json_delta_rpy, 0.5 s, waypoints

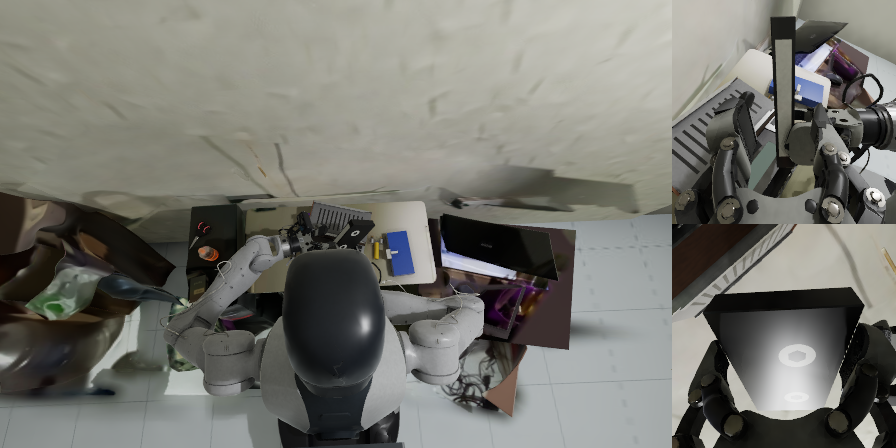R 355 -44 128, 92 29 -25, -9 80 59, 109. L 366 4 229, 25 -94 -24, -92 -31 24, 49. Camera 70 -22 1280, 31 0 -95, -5 -100 -2

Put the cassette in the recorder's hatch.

{"right": {"position": {"x": -2.2, "y": 9.0, "z": 0.2}, "rotation": {"roll": -2.4, "pitch": -0.6, "yaw": 0.8}, "grip": 0.58}, "left": {"position": {"x": -0.2, "y": 0.0, "z": 0.3}, "rotation": {"roll": 0.1, "pitch": 0.0, "yaw": 0.0}, "grip": 0.42}}
